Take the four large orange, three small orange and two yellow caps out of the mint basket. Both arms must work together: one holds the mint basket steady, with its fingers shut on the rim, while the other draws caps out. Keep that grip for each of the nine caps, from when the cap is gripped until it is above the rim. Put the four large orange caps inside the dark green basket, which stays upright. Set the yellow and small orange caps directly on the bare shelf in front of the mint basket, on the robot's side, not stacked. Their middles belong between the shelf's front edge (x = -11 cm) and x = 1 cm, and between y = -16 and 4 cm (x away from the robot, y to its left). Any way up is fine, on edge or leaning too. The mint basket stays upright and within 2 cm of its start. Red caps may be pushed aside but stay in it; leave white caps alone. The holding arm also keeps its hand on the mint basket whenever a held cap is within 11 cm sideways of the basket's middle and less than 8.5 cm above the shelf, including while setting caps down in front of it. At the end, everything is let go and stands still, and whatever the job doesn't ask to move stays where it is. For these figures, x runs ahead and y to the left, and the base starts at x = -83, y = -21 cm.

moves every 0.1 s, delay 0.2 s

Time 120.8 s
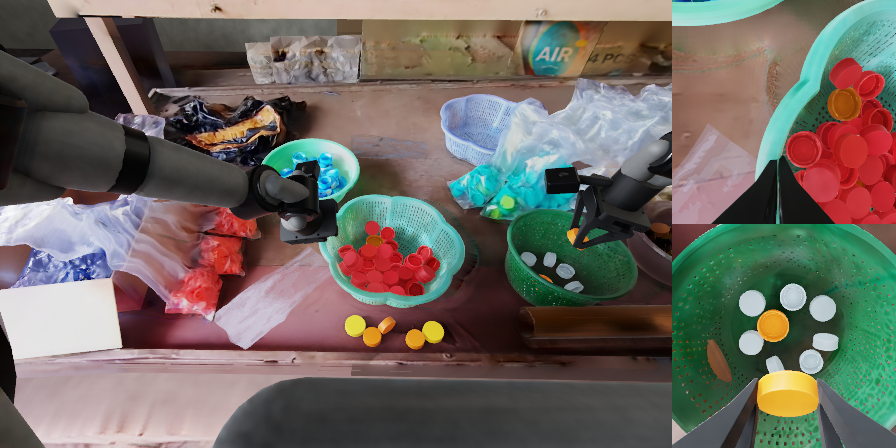C546 R606611347487599503528501596035e617521265 L496622362532583546595470488001e440525295

R499521497495482501500
R501522497495482501500
R499524497497488500500
R496522498498494500500
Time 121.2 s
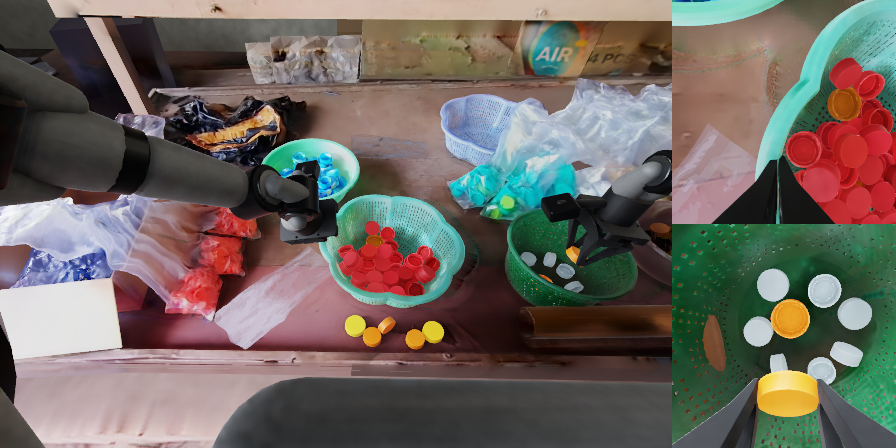C546 R608619344488599492503509600035e617526268 L496622362532583546595470488001e440525295

R495517500499496501500
R496513501500497501500
R497510502
R497506503501498501500
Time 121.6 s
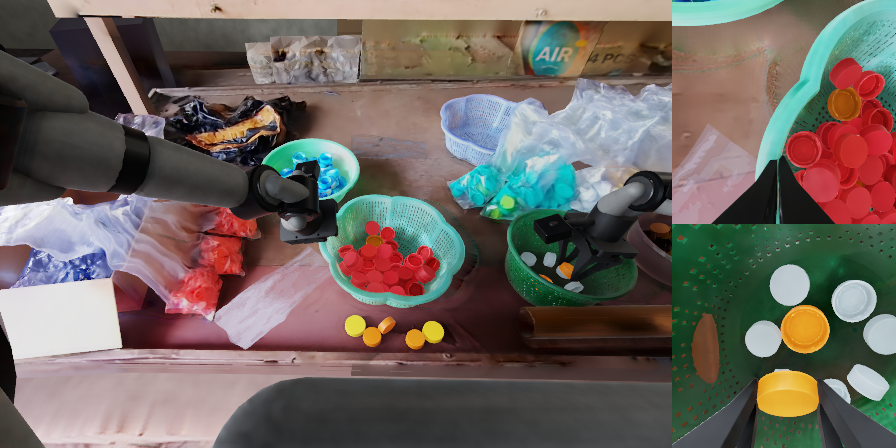C546 R608628342489598486493513599035e617530271 L496622362532583546595470488001e440525295

R497505503
R497505503
R497506503
R497506502
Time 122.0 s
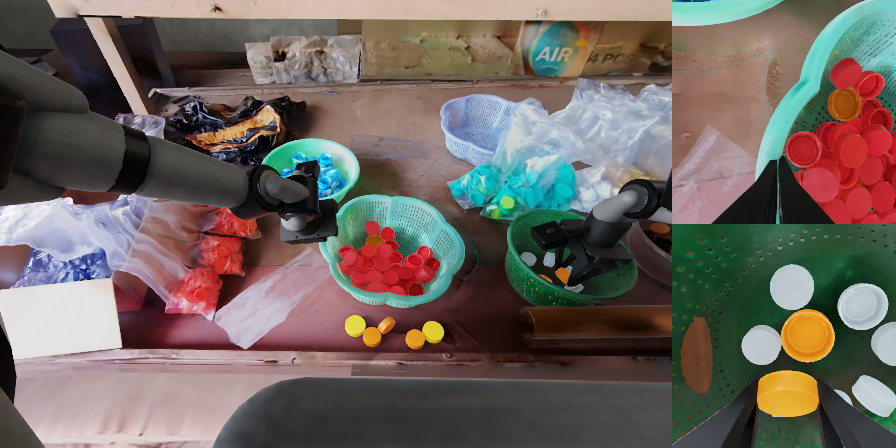C546 R608631342489598486491513599035e616532272 L496622362532583546595470488001e440525295

R497505503
R497502503501500500514
R497500503501500500511
R498499503501500500506
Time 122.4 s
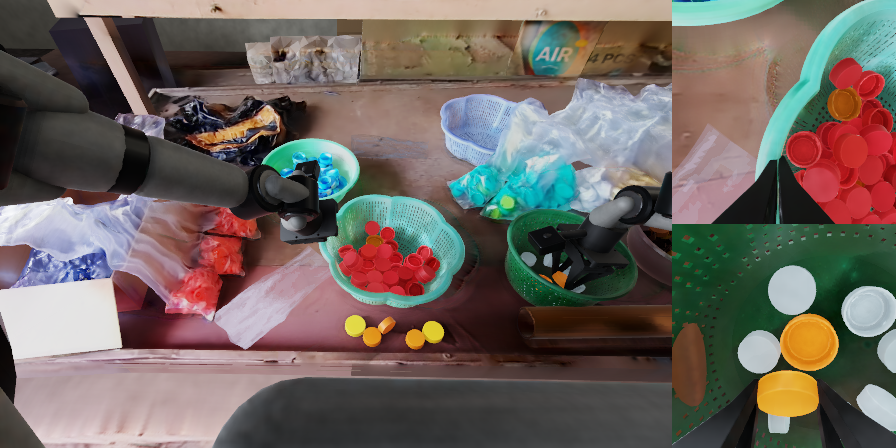C546 R608634342489598486491513599037e616534273 L496622362532583546595470488001e440525295

R497499504
R497499504
R498498503
R500498501
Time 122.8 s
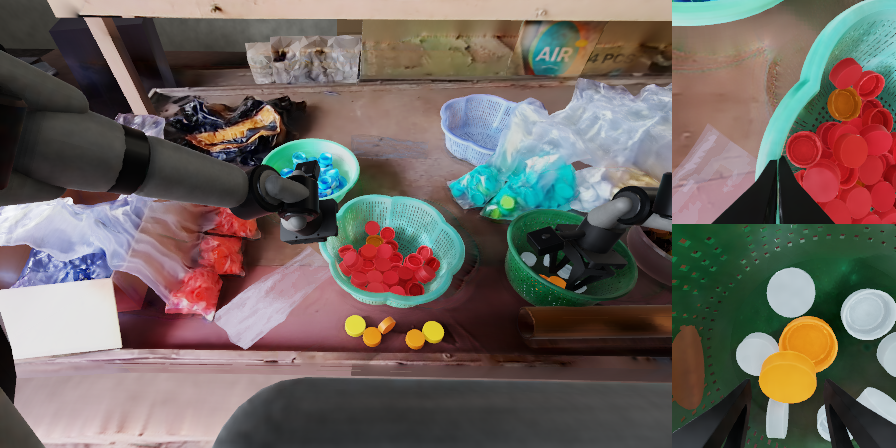C546 R607634342489598486491513599046e616534273 L496622362532583546595470488001e440525295

R500498501
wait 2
R501476502
R502454503
R497440506501497501500
R495441507502495500500
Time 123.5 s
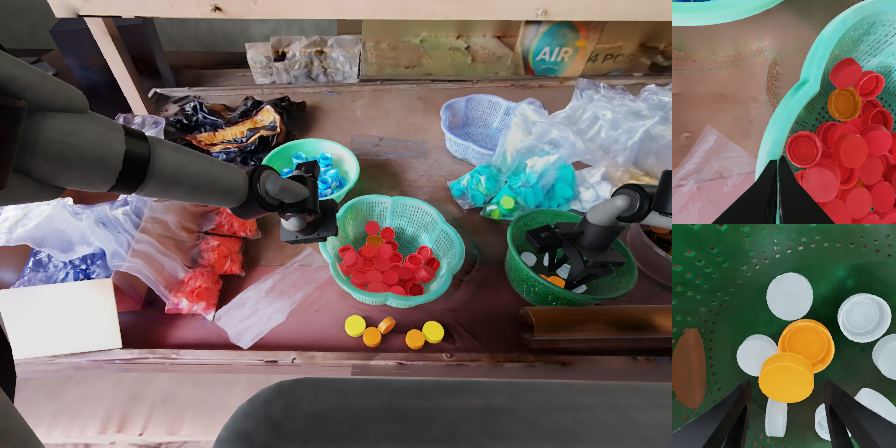C546 R606630342489598486490513599046e616532272 L496622362532583546595470488001e440525295

R481461506502488501495
R469478506503482501495
R466492505503480501494
R463499505503480501500
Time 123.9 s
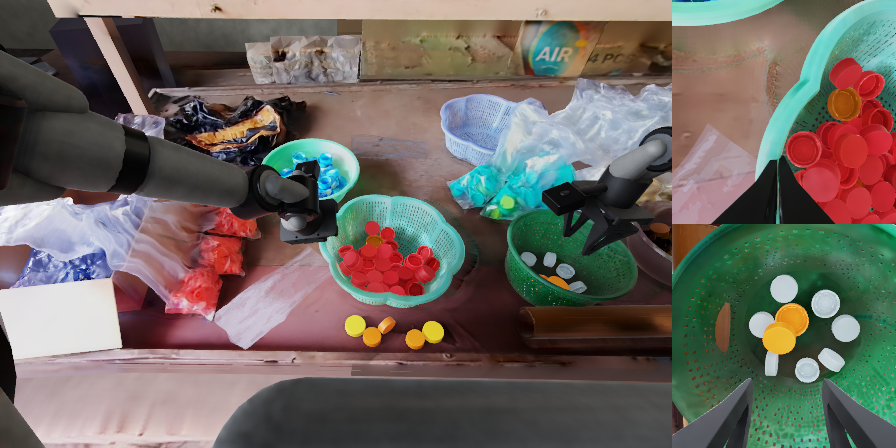C546 R604610346491599489481509598042e616523269 L496622362532583546595470488001e440525295

R465500506503480500495
R465500506504480500500
R464500506504480501494
R465499507504480501500
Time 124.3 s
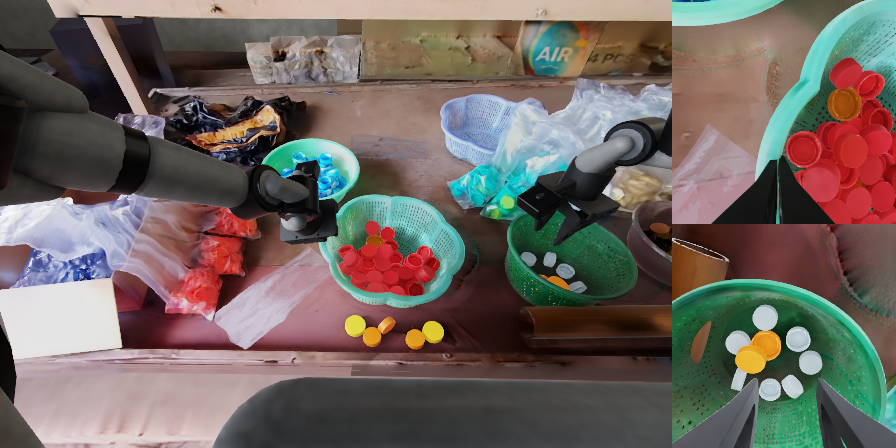C546 R591610349494599492456505590036e615525272 L496622362532583546595470488001e440525295

R465499507504480500495
R464499507504479500500
R463498508504479501494e495513514
R464498508504480501500e494514514
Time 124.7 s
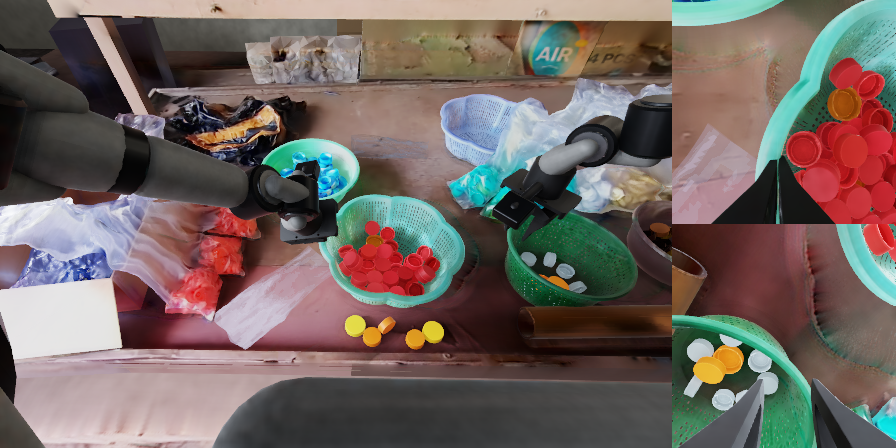C546 R579611352496600495434501575029e613528276 L496622362532583546595470488001e440525295

R465500505503480500495
R465504502502480500500
R466502505503480500494
R468500507504481500500
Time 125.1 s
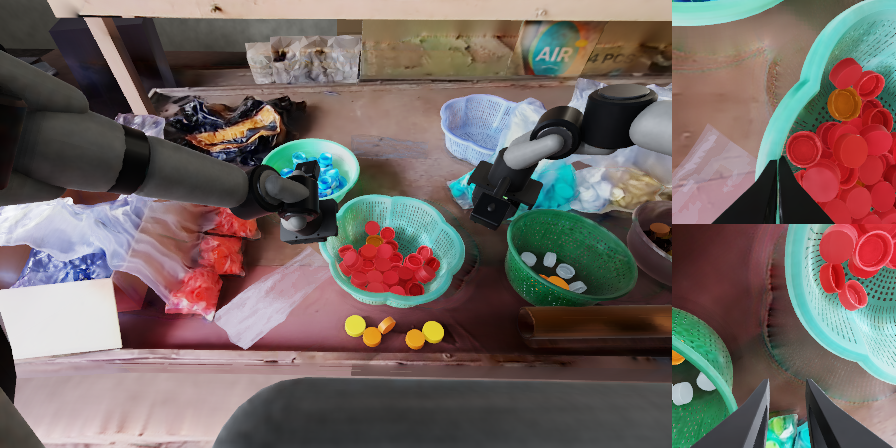C546 R565609356496600501416496554022e611532282 L496622362532583546595470488001e440525295

R468500507504481500495
R466500506503481500500
R467500507503481500494
R467500507504480500500
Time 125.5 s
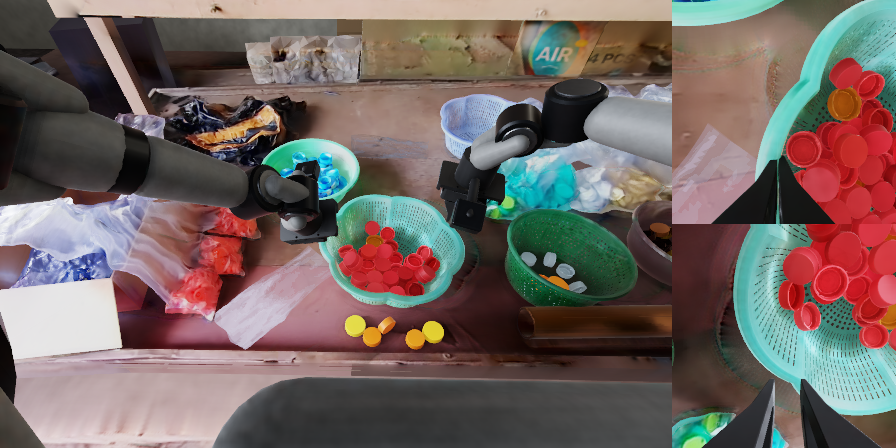C546 R553609359495600506404494529015e606536289 L496622362532583546595470488001e440525295

R467500507504480500500
R466500506503481500500
R465501506503481500500
R465502506504480501500
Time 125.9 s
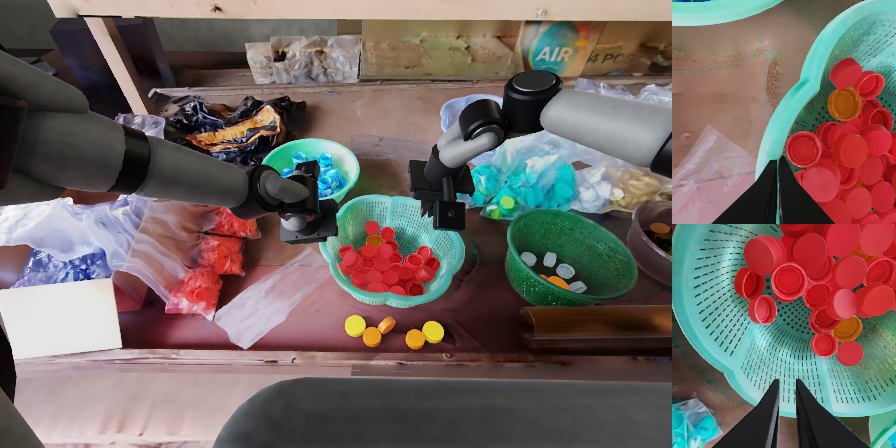C546 R541609363494599510400494502010e598541296 L496622362532583546595470488001e440525295

R467512506503482501495
R471519505502484500495
R477519502501488500495
R485518500500494500500
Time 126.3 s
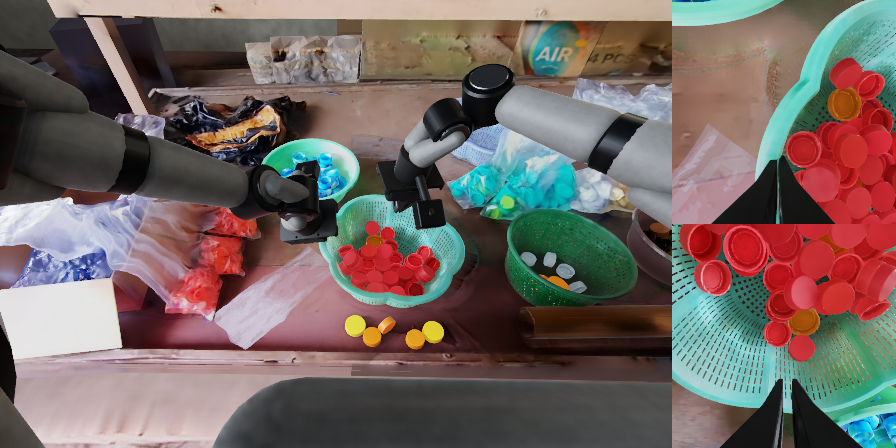C546 R528612367491599515403495477003e589546302 L496622362532583546595470488001e440525295

R494518500
R498518499499498500500
R498515498499498500506
R498511499
